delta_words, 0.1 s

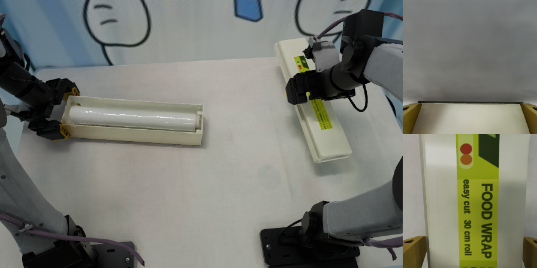R 287 550 396, -6 92 38, 98 -2 19, 79. L -293 618 347, 38 92 -4, 7 2 100, 80. Camera 637, 4 89 45, 100 -4 0

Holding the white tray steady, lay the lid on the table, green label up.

R right 26 down 35 near 7 tipnear 3 cw 4 close 10 L right 0 tipaway 0 close 4
